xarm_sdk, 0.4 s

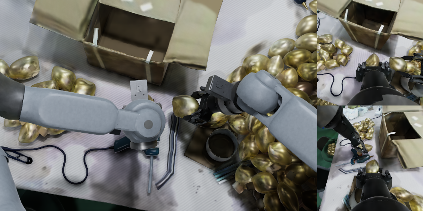R 446 -5 91, 5 51 -86, 99 -13 -2, 60. L 423 118 91, 36 10 -93, 27 -96 0, 59. Camera 97 11 1270, 28 5 -96, 18 -98 0
right.set_servo_cartesian([446.2, -4.9, 90.8, -178.8, -30.7, 81.9])
right.set_gripper_position(500)
left.set_servo_cartesian([422.9, 118.5, 91.2, -180.0, -22.2, 15.7])
left.set_gripper_position(493)

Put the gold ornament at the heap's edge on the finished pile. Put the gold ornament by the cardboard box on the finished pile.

right.set_servo_cartesian([443.1, 44.1, 91.2, -179.7, -29.8, 82.3])
right.set_gripper_position(162)
left.set_servo_cartesian([394.0, 158.9, 92.8, -180.1, -21.9, 13.7])
left.set_gripper_position(157)
